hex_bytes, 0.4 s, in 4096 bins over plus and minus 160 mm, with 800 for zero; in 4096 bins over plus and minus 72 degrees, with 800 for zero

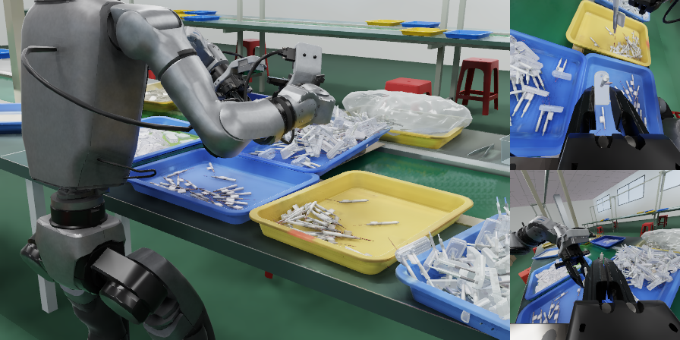R 57 194 1105, -24 -4 97, 95 21 24, 3. L -4 270 1137, 56 63 -54, -53 -23 -82, 20. Camera 395, 0 32 95, 100 0 0

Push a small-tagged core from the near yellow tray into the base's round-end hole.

6C87568D38488557C2FFF800800800800800800FFF
